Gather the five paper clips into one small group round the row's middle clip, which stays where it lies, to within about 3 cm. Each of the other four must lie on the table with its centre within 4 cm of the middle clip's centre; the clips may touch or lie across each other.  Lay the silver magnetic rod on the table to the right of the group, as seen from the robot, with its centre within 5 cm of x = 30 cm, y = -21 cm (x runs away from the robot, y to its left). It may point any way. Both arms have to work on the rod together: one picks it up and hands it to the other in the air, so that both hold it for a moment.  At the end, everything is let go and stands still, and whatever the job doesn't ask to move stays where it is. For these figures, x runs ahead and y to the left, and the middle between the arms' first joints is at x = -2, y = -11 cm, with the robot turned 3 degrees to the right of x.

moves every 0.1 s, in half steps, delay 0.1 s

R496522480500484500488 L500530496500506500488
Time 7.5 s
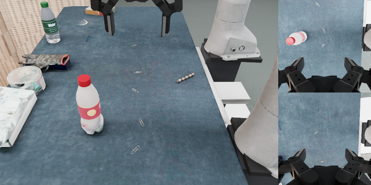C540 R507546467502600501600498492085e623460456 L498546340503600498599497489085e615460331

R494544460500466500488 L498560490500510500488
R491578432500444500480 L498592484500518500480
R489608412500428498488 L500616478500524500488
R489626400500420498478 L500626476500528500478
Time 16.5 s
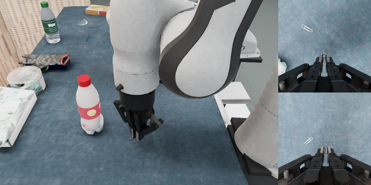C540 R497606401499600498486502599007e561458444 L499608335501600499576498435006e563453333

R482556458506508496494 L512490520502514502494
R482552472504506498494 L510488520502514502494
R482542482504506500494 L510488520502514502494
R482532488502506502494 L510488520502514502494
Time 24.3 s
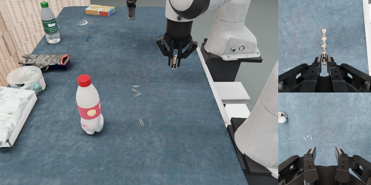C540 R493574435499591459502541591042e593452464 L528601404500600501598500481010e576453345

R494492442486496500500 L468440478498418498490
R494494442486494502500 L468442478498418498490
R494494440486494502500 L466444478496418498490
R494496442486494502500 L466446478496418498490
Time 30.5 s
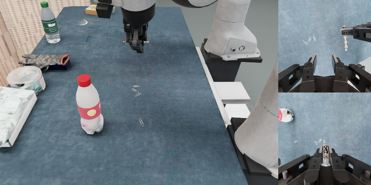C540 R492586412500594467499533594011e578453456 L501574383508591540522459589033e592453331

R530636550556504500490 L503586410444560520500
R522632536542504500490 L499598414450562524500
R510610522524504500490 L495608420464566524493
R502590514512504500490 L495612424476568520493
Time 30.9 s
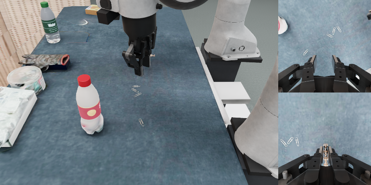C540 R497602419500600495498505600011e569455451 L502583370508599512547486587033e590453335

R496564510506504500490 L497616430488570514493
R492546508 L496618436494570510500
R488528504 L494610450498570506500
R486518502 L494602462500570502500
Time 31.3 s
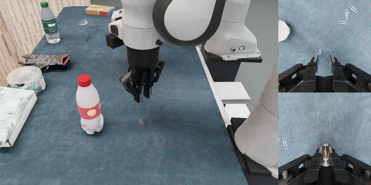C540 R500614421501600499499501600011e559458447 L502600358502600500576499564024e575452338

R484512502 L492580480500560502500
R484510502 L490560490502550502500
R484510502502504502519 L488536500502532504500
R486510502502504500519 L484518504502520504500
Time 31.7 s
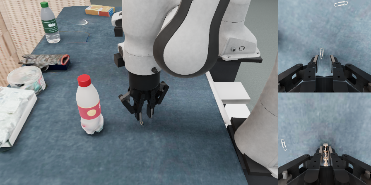C540 R500615421501600499499501600011e557459446 L503611353503600499590498543024e561454339

R486504504502502500519 L484508504500512506500
R486498504502502500510 L484504502500508506500
R488474502 L486502502500506506500
R490452502 L488504504502504506500
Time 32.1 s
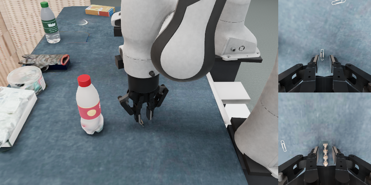C540 R499615421500600499500501600030e557459446 L503613353503600499593498537024e558455339

R492436526502496500500 L492504504
R492426550502488500500 L496504504
R491438596502478500495 L500504502
R495454636502472500495 L500502502
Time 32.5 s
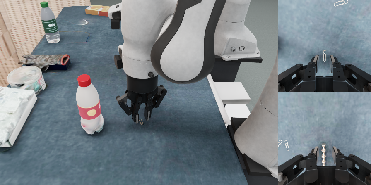C540 R497610422500600499498501600030e561457449 L501613353500600500593500536024e557455339

R501478664502468498494
R503494674502468498500 L500498504
R505514670502466498500
R501526662502466498500
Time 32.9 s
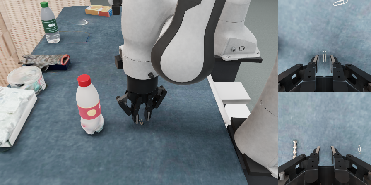C540 R494605446500600500482500598022e567455456 L501614354500600500594500535024e556455340

R499536630502464500500
R497546600500464500500
R498546560500470498500
R496544534502476498500
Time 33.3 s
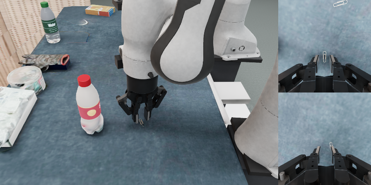C540 R495609466500600499466500594022e564456460 L501614354500600500594500535024e556455340

R492530518502484498500
R488520510502490500500
R488510508
R488506506
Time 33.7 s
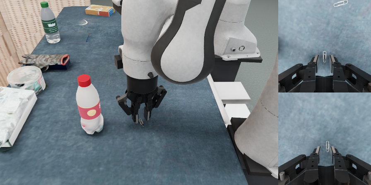C540 R496613468500600500458500591022e559457460 L501614354500600500593500536024e556455340

R488506506
R490506506
R490506506
R494506504
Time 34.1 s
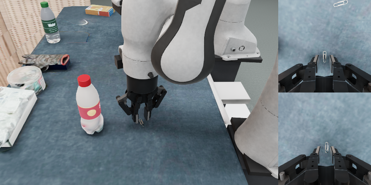C540 R495613468500600500457500590022e558457460 L501614354500600500593500536024e556455340

R496504504
hold
hold
hold
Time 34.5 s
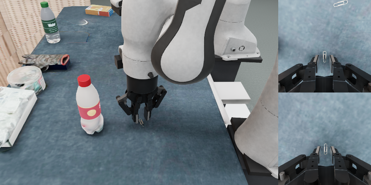C540 R494614469500600500457500590022e557458460 L501614354500600500593500536024e556455340

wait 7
R502502498 L504506500
R504508498 L504512500
R504512498 L504516500
R506516498 L504520500
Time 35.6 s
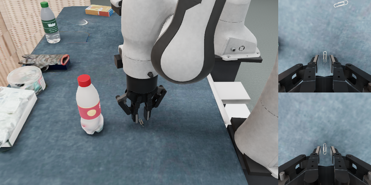C540 R494614469500600500457500590022e557458460 L501613354500600500593500535024e556455340

R506520496 L504524500
R506518496 L502522500
R506514494 L500520500
R504510494 L496516500
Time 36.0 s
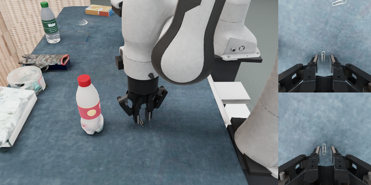C540 R494615470500600500457500590022e555459460 L502614354501600500594499535024e556456340

R502506494 L494514500
R502506494 L494514500
R502506494 L494514500
R502506494 L494512500
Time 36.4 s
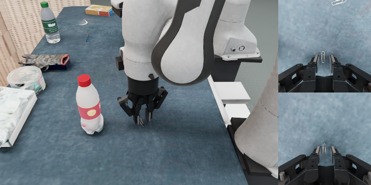C540 R494616470500600500457500590022e555459460 L502615354501600500594499535024e555456340

R502504494 L496510502
R502504498 L496506502
L496502502
L496498502
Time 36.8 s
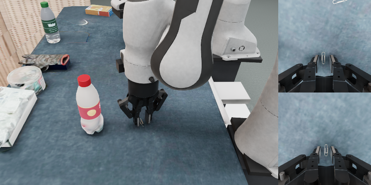C540 R494616469500600500457500590022e554459460 L502616354500600500594500535024e553457340

L496498502
hold
hold
hold
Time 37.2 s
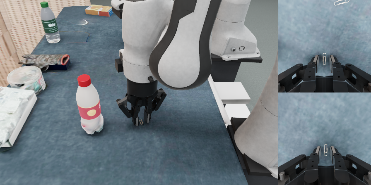C540 R494616469500600500457500590022e554459460 L501616354500600500593500536024e552457340

hold
R500498500500500500478 L502500498500500498476
R500498500500500500478 L502500498500500498476
R500498500500500500481 L502498498500500498480
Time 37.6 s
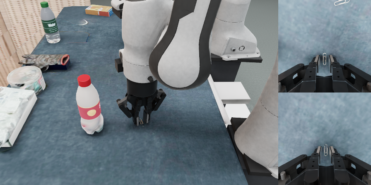C540 R494616469500600500457500590015e554459460 L501616354500600500593500536015e552457340

R500498502500500500490 L502498498500500498490
R500490502500500500494 L502490498500500498494
R500480502500500500494 L502480498500500498494
R500458492500500500494 L502458506500500498494
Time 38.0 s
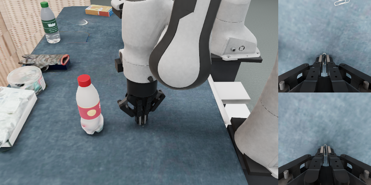C540 R494616469500600500457500590007e554459460 L501616354500600500593500536006e552457340

R502436484 L500436514
R504440486 L500438510
R508452488 L500450504
R512470492 L504468498
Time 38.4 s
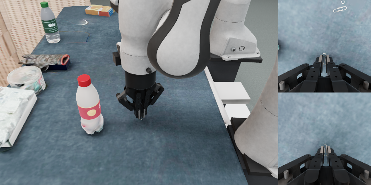C540 R493611468499600500456500590007e559457460 L500611356501600500593499537006e558455340

R518484494 L510482496
R518492496 L512490496
R518494496 L514490496
R512492496 L510490496
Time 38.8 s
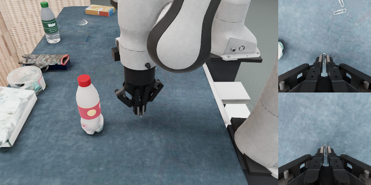C540 R493609467499600500456500590007e562456460 L499609356501600500593499537006e561454340

R506492496 L508490496
R502494498 L504494496
L502496498
hold
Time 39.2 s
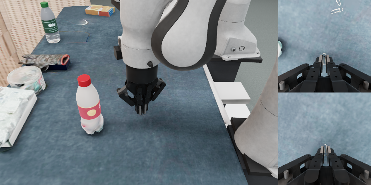C540 R494608467500600500457500590007e564456460 L501608356501600500593499536006e564453339

hold
hold
L498504500
L498504500
L498504500
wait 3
R500502496 L488502530
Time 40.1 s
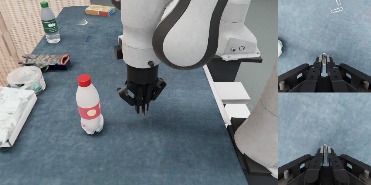C540 R495608467500600500457500590007e564455460 L501608356501600500593499536006e565453339

R500502490 L480500558
R500502486 L469498584
R500502482 L465498602
R500502478 L463504610
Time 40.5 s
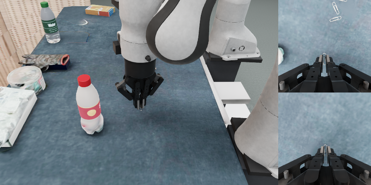C540 R495608466500600500457500590007e564455460 L499607362500600500594500535006e563454341

R502502478 L463508610
R502502476 L463518608
R502500476 L463526606
R502500476 L467536590
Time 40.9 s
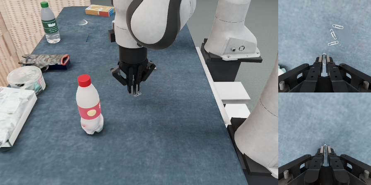C540 R495608464500600500457500590007e564455460 L494607377500600501594500534006e558455344

R500500476 L473544574
R500500476 L480544550
R500500476 L484542532
R502498476 L486532518
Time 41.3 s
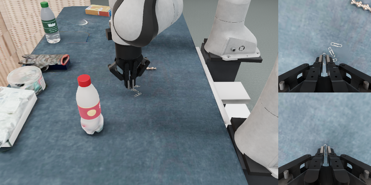C540 R495608461500600500457500590007e564455459 L492611387501600501594498534006e550458348

R502498476 L486524512
R504498452 L488516510498498504515
R507496426 L488512510498498506515
R509496388 L494484496500498506514
